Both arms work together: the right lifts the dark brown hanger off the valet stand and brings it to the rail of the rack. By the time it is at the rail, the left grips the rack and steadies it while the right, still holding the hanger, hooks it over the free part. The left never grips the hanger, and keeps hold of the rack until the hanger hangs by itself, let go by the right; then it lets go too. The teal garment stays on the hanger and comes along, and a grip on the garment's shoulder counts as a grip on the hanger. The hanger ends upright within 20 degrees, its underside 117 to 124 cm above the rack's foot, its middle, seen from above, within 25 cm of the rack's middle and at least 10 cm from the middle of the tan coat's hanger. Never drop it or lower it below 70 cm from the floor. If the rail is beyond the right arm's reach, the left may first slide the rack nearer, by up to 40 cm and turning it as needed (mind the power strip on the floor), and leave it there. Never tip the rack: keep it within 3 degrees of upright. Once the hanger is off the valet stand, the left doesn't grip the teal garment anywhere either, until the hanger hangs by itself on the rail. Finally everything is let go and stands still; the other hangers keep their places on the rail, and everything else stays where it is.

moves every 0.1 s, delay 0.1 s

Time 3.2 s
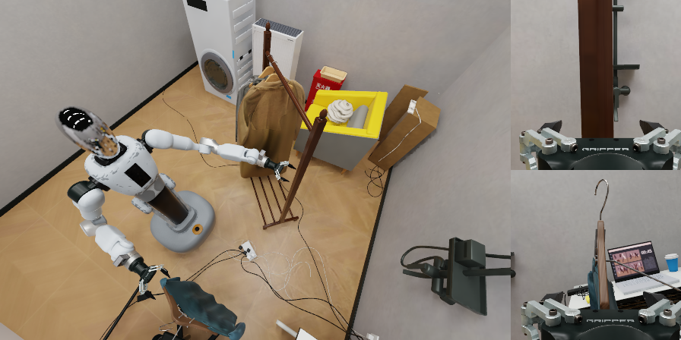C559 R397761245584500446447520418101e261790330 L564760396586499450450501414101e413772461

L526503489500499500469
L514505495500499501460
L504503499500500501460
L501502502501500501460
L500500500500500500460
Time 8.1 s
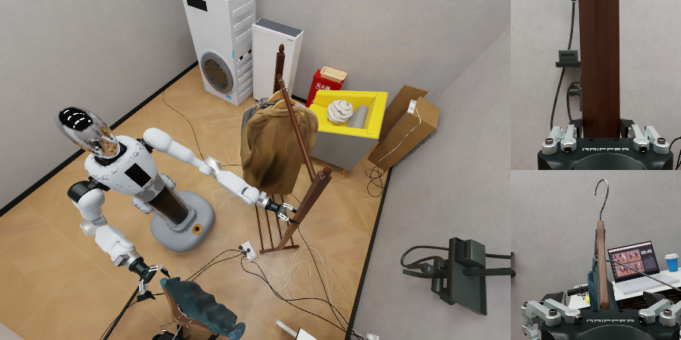C559 R397761245584500446447520418101e261790330 L565758327589503455455502411048e425764415

L499487475499502498490
L503487478
L501487475
L497487477499503498490
L495487478499503498490
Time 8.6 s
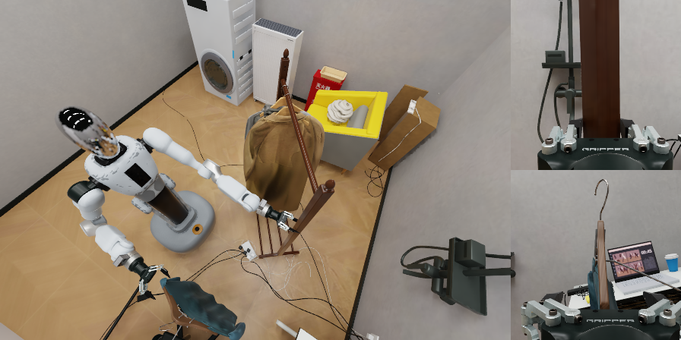C559 R397761245584500446447520418101e261790330 L564758315588502452452501412048e426759405

L495486477499503498490e505487492
L494487476499503498490e505487492
L493486477499504498490
L493485477499503498490
L493485476499503498490
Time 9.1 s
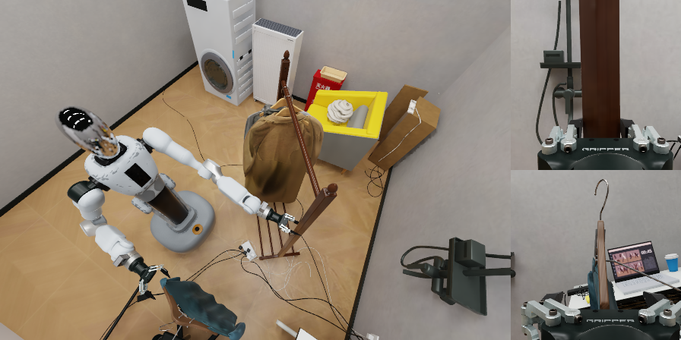C559 R397761245584500446447520418101e261790330 L566758312588502453453501412048e427755403

L492485475499504498490
L491485477499504498490
L491485479499504498490
L490485480499504498490
L490485481499504498490
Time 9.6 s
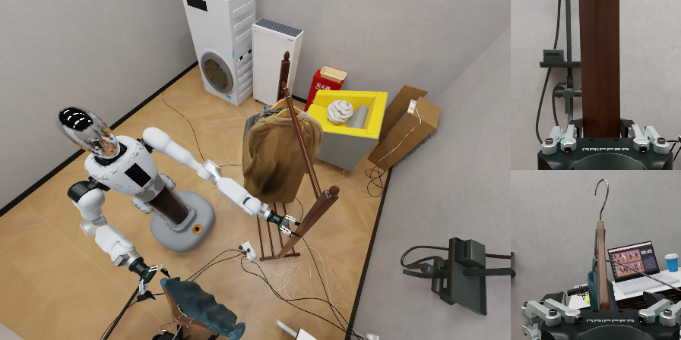C559 R397761245584500446447520418101e261790330 L566758310589502454454501411048e428752400

L500500500500500500490
hold
L499498498
L499498498
L499498498
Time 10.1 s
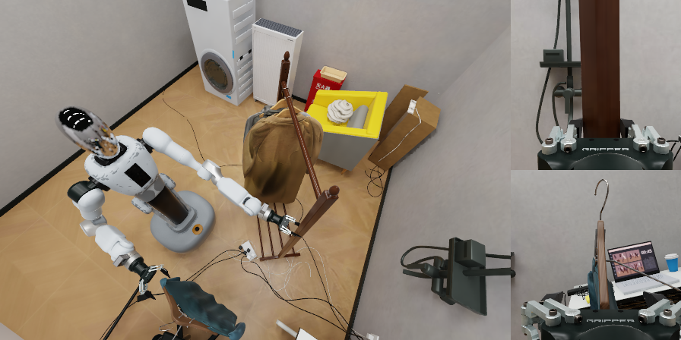C559 R397761245584500446447520418101e261790330 L566758310589503454454501411048e428752399

L499499498
L499499498
L499499498
L499499498
L499499498
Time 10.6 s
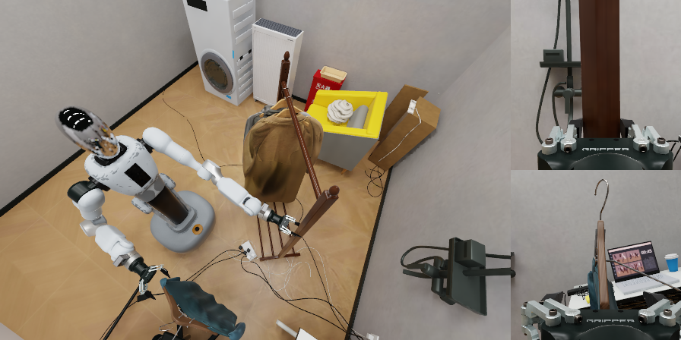C559 R397761245584500446447520418101e261790330 L566758310589502454454501411048e428752400

L499499498
L499499498
L499499499500500500531
L498499499500500500531
L488499505500500500527
L480503514500500500510
L471499523498500500500
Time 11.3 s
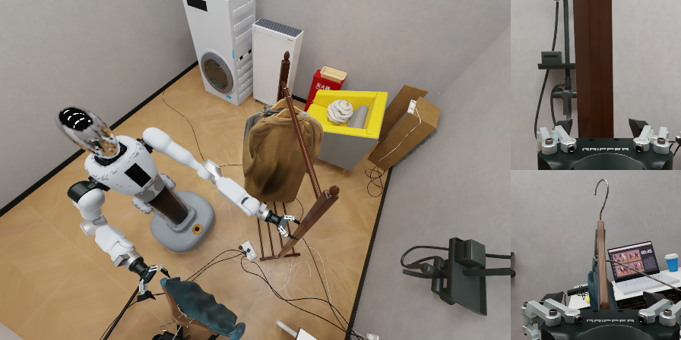C559 R397761245584500446447520418101e261790330 L563757310588502453453502412077e426756403

L465491526496500500500
L466478532490499499500e487530545
L471470538486499499500e486525542
L482465538484499498500
L491465538482498499500
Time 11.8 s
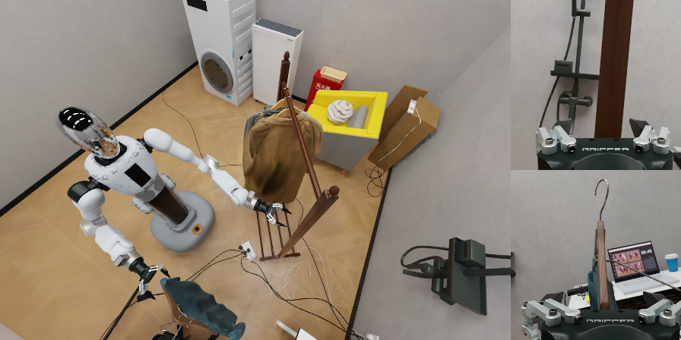C559 R397761245584500446447520418101e261790330 L548749326589494454454488412078e420772423

L495466539482498500500
L496466540482498500500
L497466539482498499500
L497466538482498499500
L497467539482498500500
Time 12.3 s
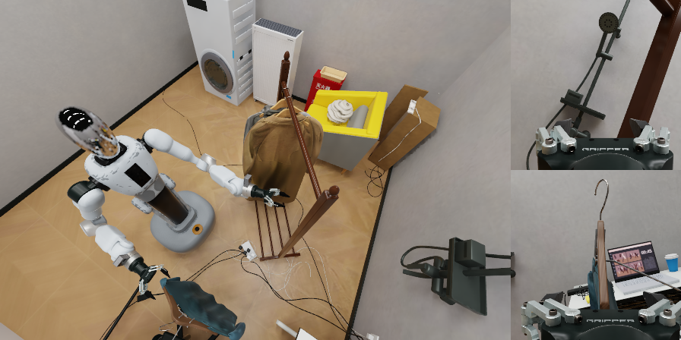C559 R397761245584500446447520418101e261790330 L545732343590480461456463419078e415778429

L496467539482498500500
L496467538482498499500
L496467538481498499500
L496467538481498500500
L496467538482498500500
